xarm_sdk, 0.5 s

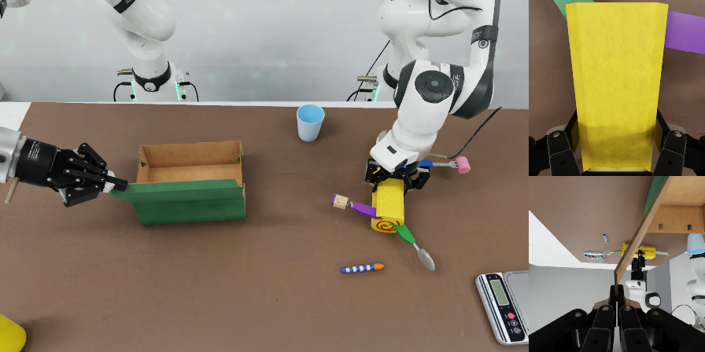R 635 -299 282, -4 87 -50, -100 -7 -4, 3. L 480 271 49, -1 0 -100, -18 -98 0, 69. Camera 1064 -33 896, -59 -1 -81, -1 100 0
right.set_servo_cartesian([634.8, -299.1, 281.8, -175.7, 60.1, -82.3])
right.set_gripper_position(33)
left.set_servo_cartesian([480.3, 270.6, 48.7, -179.9, 0.3, -10.3])
left.set_gripper_position(665)

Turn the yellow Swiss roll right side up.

right.set_servo_cartesian([630.6, -301.4, 279.9, -161.2, 58.8, -69.3])
right.set_gripper_position(5)
left.set_servo_cartesian([478.8, 270.0, 55.0, -179.9, 0.3, -10.3])
left.set_gripper_position(278)
